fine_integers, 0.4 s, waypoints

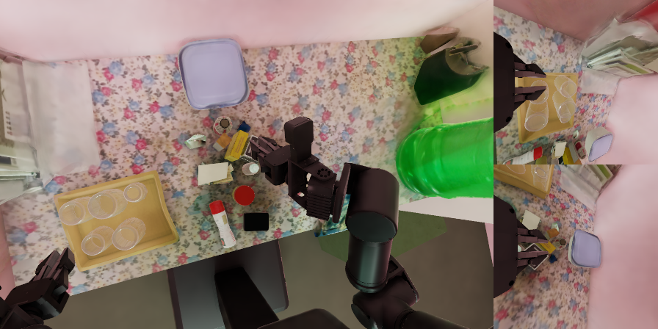R 375 -46 172, 57 25 -78, 24 -96 -13, 18. L 206 421 128, 53 -15 -84, 8 -97 23, 19. Camera 327 145 782, 1 -24 -97, -18 -96 24
37479,-4583,17193,-27787,-2778,-9296,1840,20580,42085,12755,28226,2096,7943,1948

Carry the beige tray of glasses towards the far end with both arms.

35690,2445,16895,-27929,-2733,-8679,1842,19814,42514,6646,28312,2260,7784,1898
